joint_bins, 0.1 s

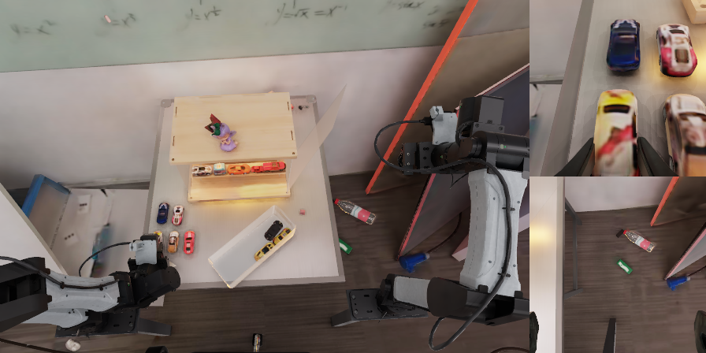R joints -12 77 98 -84 -6 -10, 275 -433 321, 48 0 -88, -1 -100 0, 98. L joints -72 82 10 5 -55 -59, 188 258 23, 85 4 -52, 1 -100 -4, 26. Camera -93 -42 956, 47 -3 -88, -5 -100 1

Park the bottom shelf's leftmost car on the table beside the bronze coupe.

128 128 128 128 128 128 255 127 126 128 128 127 126 40
